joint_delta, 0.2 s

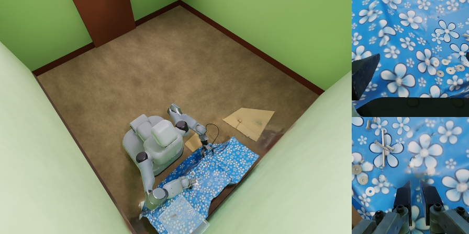R joints -125 -72 70 117 122 -19 18, 377 14 78, 18 29 -94, 86 -51 0, 12. L joints 121 -72 -71 -135 -26 29 34, 295 320 108, 77 -26 -59, -29 -96 4, 101. Camera 440 -253 1860, -36 31 -88, 66 76 0

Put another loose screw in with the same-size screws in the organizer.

R467451532480560514548500
